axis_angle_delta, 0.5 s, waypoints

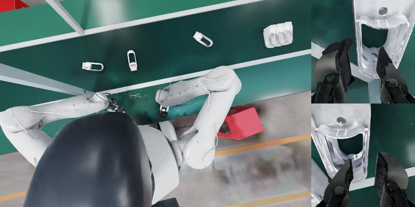R 244 -192 85, 0 0 -100, 40 92 0, 28. L 290 193 84, -1 0 -100, -68 74 1, 27. Camera 176 -120 1069, 6 -2 -100, -20 -98 0

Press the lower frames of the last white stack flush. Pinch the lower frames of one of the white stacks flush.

right position: -2.4 2.3 4.3; rotation: 0.07 0.06 -1.00 17.9; gripper: 8.3
left position: -4.3 -0.8 4.5; rotation: -0.10 0.05 -0.99 14.5; gripper: 8.3
